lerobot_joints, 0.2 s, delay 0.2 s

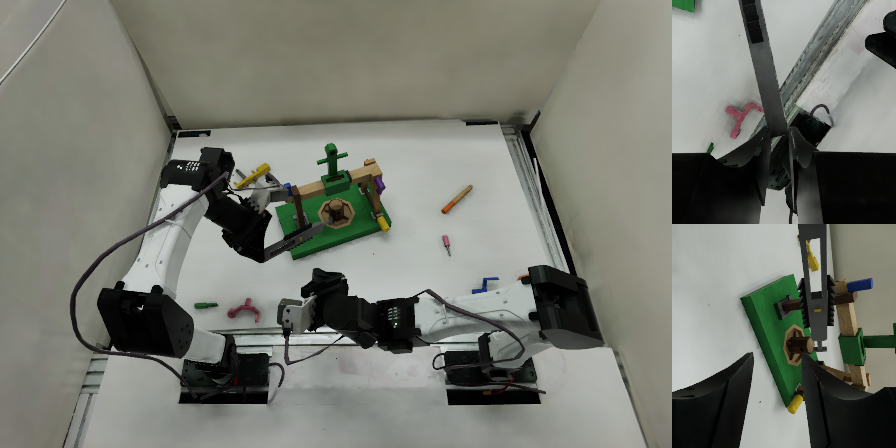R joints 86 84 51 7 35 -42, 142 87 199, 62 69 -36, 59 -12 80, 38. L joints -8 82 82 -87 32 40, 200 206 226, -2 -53 -85, -74 -56 37, 15. Camera -191 23 964, 53 2 -85, -1 -100 -3
{"right_j1.pos": 86.0, "right_j2.pos": 84.1, "right_j3.pos": 51.2, "right_j4.pos": 6.9, "right_j5.pos": 35.2, "right_j6.pos": -42.3, "right_grip.pos": 43, "left_j1.pos": -8.0, "left_j2.pos": 81.9, "left_j3.pos": 82.0, "left_j4.pos": -87.1, "left_j5.pos": 32.1, "left_j6.pos": 39.8, "left_grip.pos": 17}

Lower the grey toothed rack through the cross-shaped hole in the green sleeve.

{"right_j1.pos": 84.5, "right_j2.pos": 90.9, "right_j3.pos": 54.7, "right_j4.pos": 12.0, "right_j5.pos": 32.3, "right_j6.pos": -45.7, "right_grip.pos": 43, "left_j1.pos": -14.9, "left_j2.pos": 82.3, "left_j3.pos": 77.0, "left_j4.pos": -86.1, "left_j5.pos": 30.5, "left_j6.pos": 31.0, "left_grip.pos": 0}
